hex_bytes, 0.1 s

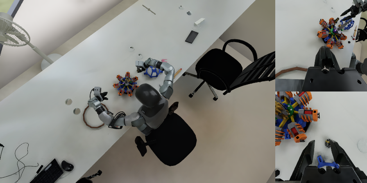R 1 1157 579, -60 80 -3, 2 5 100, 39. L -261 1081 334, 41 64 65, 90 -39 -19, 0. Camera 1235, -1 95 30, 100 1 0

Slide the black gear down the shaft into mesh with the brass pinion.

7B58548247B47B484F83F81A80B7FC7FE80A81DFFF
